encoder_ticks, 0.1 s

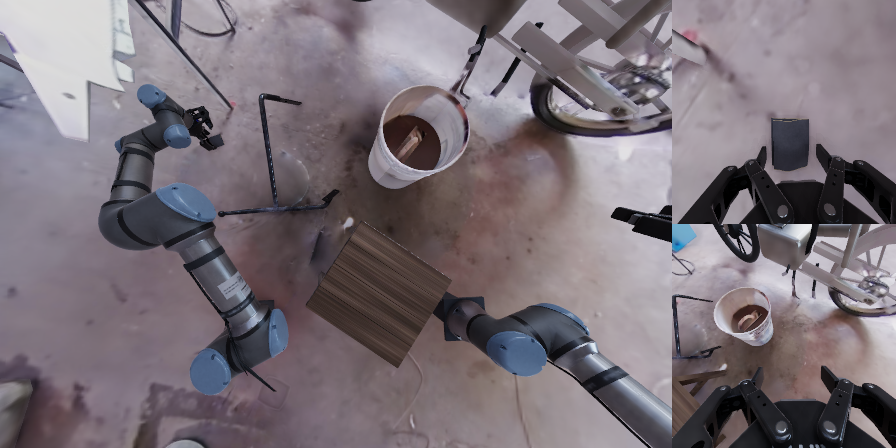R joints -72 -55 -112 -78 81 17, 378 -483 607, 46 -1 -89, -1 -100 0, 88. L joints -65 -165 -42 -63 90 91, 837 657 19, 0 -1 -100, -92 -39 1, 78. Camera 364 79 941, 4 -2 -100, -4 -100 2
1232,1428,774,1166,2972,2237,88,1304,166,1572,1334,3070,3086,78

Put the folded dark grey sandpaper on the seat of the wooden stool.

1232,1428,774,1166,2972,2237,88,1304,161,1575,1335,3070,3082,78
